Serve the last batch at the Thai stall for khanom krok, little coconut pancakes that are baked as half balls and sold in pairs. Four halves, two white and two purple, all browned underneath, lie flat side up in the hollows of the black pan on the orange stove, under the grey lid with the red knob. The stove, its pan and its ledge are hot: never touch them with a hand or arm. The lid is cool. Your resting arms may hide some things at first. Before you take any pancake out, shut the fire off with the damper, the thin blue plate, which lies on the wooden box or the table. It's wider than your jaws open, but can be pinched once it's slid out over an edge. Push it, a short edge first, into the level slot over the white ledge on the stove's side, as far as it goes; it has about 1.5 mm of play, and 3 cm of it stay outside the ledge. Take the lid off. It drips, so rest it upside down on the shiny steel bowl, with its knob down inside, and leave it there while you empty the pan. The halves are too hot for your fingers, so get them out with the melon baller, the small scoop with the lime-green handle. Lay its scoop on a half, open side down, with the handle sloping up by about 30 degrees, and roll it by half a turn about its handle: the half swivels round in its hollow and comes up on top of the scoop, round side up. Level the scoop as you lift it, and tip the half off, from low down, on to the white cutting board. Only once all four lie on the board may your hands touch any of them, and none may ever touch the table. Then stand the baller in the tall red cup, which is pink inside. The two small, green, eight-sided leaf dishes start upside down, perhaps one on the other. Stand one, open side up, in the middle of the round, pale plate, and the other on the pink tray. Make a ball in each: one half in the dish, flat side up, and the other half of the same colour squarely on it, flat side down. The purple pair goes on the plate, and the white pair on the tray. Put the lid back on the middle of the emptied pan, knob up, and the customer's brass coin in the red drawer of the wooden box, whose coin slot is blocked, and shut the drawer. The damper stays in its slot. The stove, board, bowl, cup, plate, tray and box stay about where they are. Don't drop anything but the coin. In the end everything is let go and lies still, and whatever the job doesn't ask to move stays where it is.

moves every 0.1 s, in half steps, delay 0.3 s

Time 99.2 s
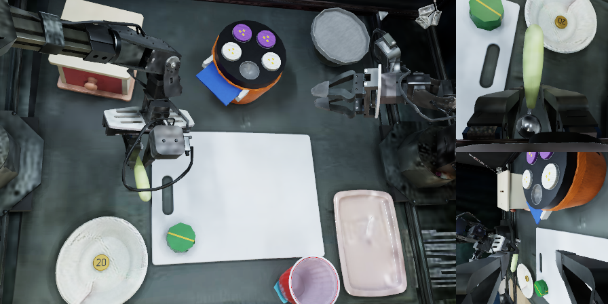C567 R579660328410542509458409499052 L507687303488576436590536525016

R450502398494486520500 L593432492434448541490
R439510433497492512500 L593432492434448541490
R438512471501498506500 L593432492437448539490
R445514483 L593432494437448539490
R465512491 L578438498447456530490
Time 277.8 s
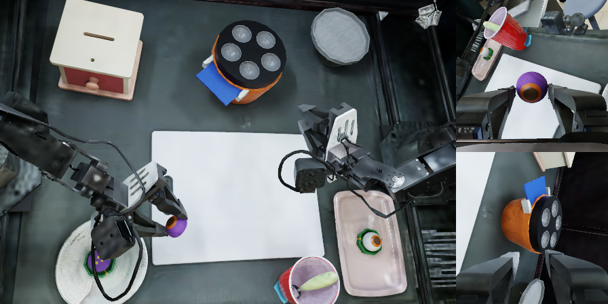C567 R580667334467563570522578441029 L519678274574560470567434534039

R557530609434580501500 L438528469552558530490
R553528609435580509500 L440530471550560532490
R551530609437578515500 L442532473549562534490
R546532604440574521500 L444532475547564536490
R542532600444570527500 L444530475545564538490
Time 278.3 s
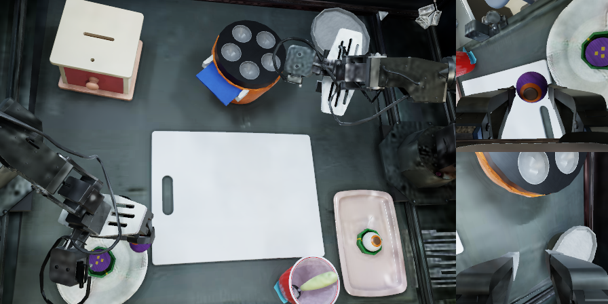C567 R597674362507594533471534410029 L504685268542587476580452464039

R529532581458554525500 L448526478541562538490
R519534562470540522500 L450524478539558539490
R501536532485520515500 L461532485530544531490
R495538518493508507500 L471542488522532524490
R491530507 L485542493511518513490
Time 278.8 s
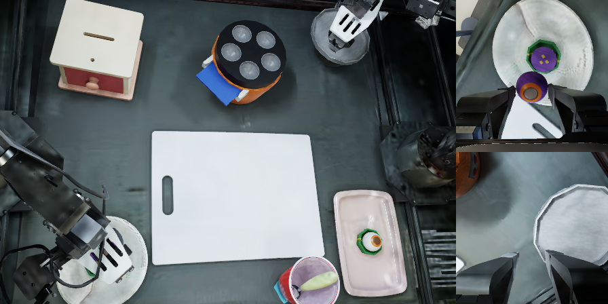C567 R606679379501600499433500426029 L493690264512599492562486422039

R496522502 L492540495505508508490
R498516502 L496526498504504504490
R498514502 L494516501504502504490
R498514502 L492510503
R498514502 L492510501
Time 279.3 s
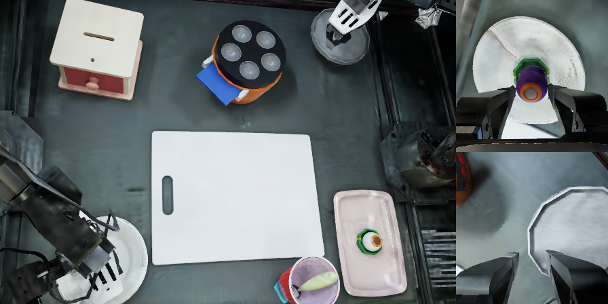C567 R606682381497600497430496429029 L491697262502600498552498414039

R498514502 L492510503
R498510500 L492510503504502504490
R500508500 L492508503
R500508500 L492508503504502504490
R500508500 L492508503
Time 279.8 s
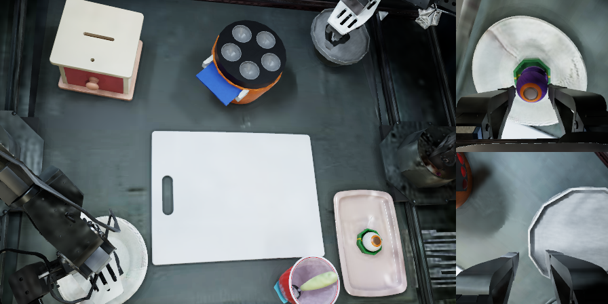C567 R606683381497600497430496428029 L491697262502600499551498414039

R498508500 L492508503
R498508500 L492508503
R500508502 L492508503
R500508502 L492508503
R500508502 L492508503
R498508500 L496504502
R498508500
R500506502
R500506500
R500504500
R500504500
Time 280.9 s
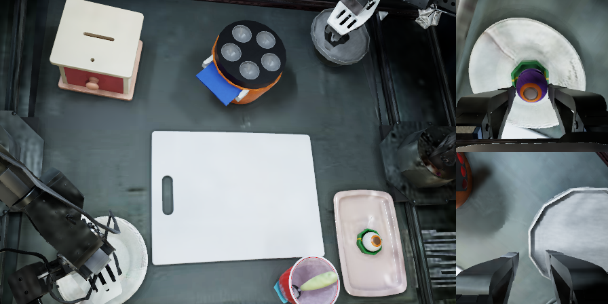C567 R605684381497600497431496428029 L490698262501600500551500414039

R500504500
R500504500
R500504500
R500504502
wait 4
R500512498 L500510500
R498526496502500498500 L500518500
R498532498 L498522500
R498536498504500496500 L498520500
R498532498 L498512502
R498528498504500496500 L498506502
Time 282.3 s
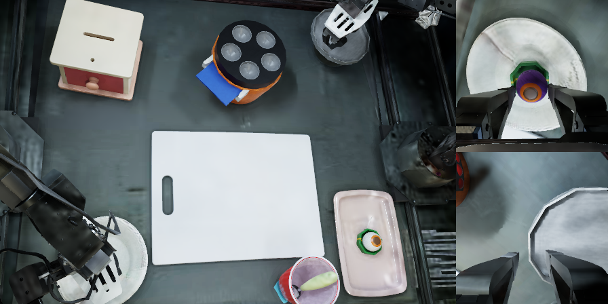C567 R605688381497600497431496428029 L490700262501600500551500414039

R498518498 L498504502500500500516
R498510498 L498504502500500500516
R500504496 L498504504500500500510
R500504496 L498502504
L498502502
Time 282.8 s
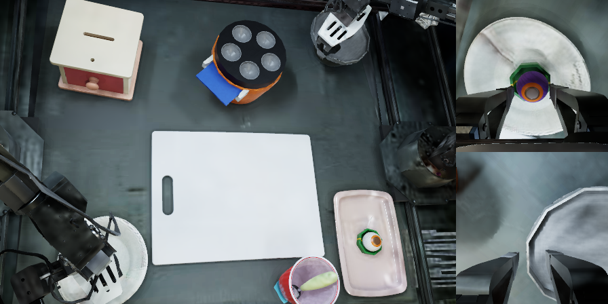C567 R605692381499600499431499428029 L490701262501600500551499414052

hold
R500502498500500500472 L496476502
R500502498500500500472 L496452504
R500500498500500500485 L500454500
L504472496
L504488496
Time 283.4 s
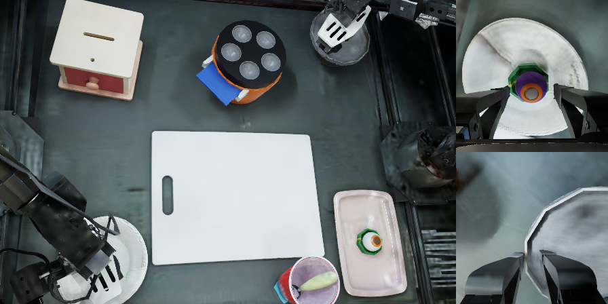C567 R605693381499600499431499428002 L489699263500600501550501414053

L504490496
L504490496
L504490496
L504490494
L504492494
L504490494
L504490494
L504490494
L504490494
L504490494
L502494496
L502496498
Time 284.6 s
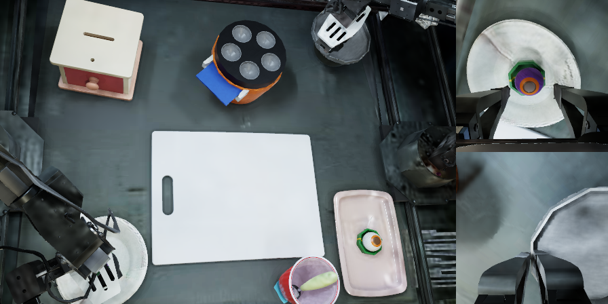C567 R605693381499600500431499428002 L489697263500600500550500414053

hold
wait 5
R500472500 L503464508494490500495
R500444500 L508428519490482499495
R492420499505498506499 L522422546474456500500
R482406503511498513499 L532436569460432499500
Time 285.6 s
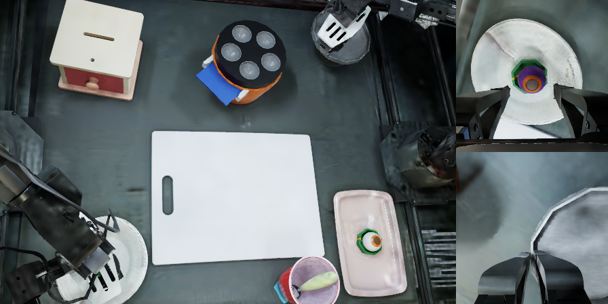C567 R606692380500600499431499428002 L490694262501600499551498414051

R463398487522496530499 L539446582452420498500
R448394470528492544499 L535454583450418498500
R438406451533488557499 L533456581448420498500
R435424440533488563499 L536456579448420500500
R429434434531488567499 L536456577448418500500
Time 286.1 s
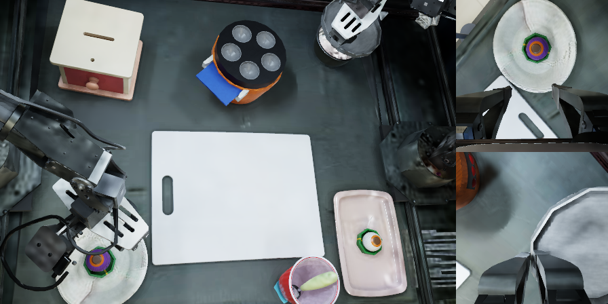C567 R603675377488599507432496427002 L497678276511595472584476451048

R426436428529486567499 L536456577446418500500
R420434421522486568499 L536456577446418500500
R419434417518484570499 L538456577444418499500
R413436409512484571499 L540454578444420499500
R408436404508484571499 L540454578444420499500
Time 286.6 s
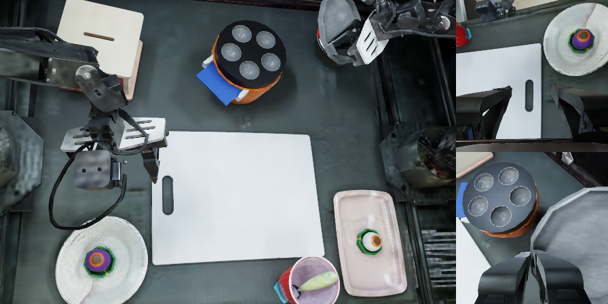C567 R588662361442578523445483418002 L506666295540579453592466521048

R404440394502484568499 L542452580444420497500
R403444392499486566499 L543452582444418497500
R401454389495488560499 L541452582446420498500
R399462387493490556499 L541452582448422496500
R401472385494496552499 L551472560462442495500
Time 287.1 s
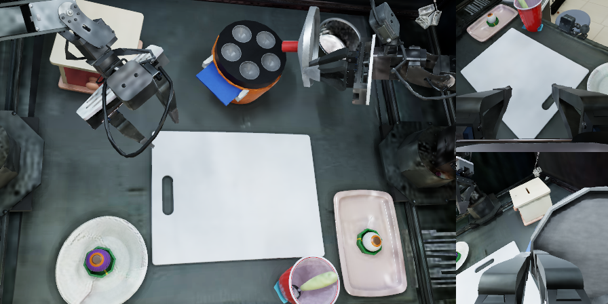C567 R569650338409538516469463412002 L515654313570559460557487581048

R401476385496500552499 L559492539474460496500
R414476403496502546499 L555510513486480499500
R427480418499504540499 L548518498494492500500
R444484445500506530499 L530516496
R457482458500504524499 L516510499
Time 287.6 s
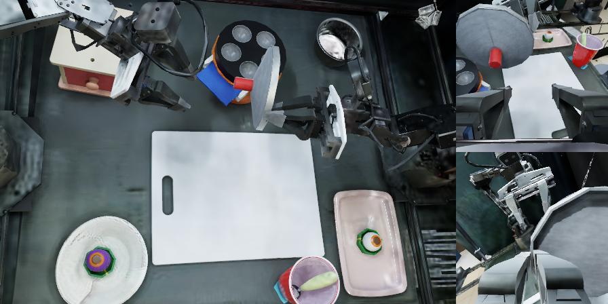C567 R549646313401503511489451414002 L525649324585548479519509598048

R474482474501502516499 L508506501
R485482487501502510499 L506504500
R491482493499500508499 L506504500
R493484493501500506499 L506504500
R493482493501500506499 L506506500
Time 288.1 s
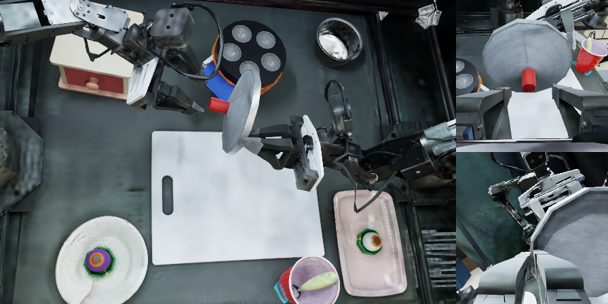C567 R542647306401491514492449415002 L528650324585548479518510598048

R493482493 L506506500
R493484491 L506506500
R493482491 L506504500
R493482491 L506504500
R493482491 L504504498
